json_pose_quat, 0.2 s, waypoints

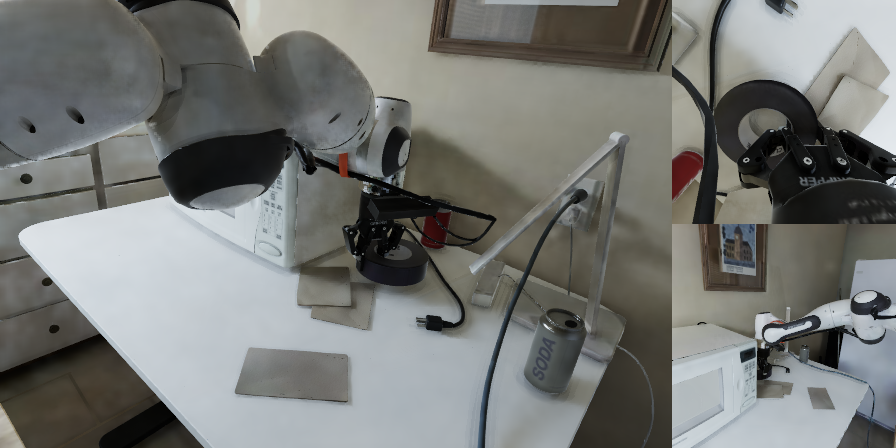R 744 -40 45, -1 1 -100, -91 42 2, 44. Camera 58 -508 479, 71 59 -39, 66 -75 7
{"arm": {"position": [0.744, -0.040, 0.045], "rotation": [0.004, 0.539, -0.843, -0.007], "gripper": 0.044}}

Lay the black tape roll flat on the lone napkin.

{"arm": {"position": [0.742, -0.043, 0.081], "rotation": [0.004, 0.538, -0.843, -0.003], "gripper": 0.004}}
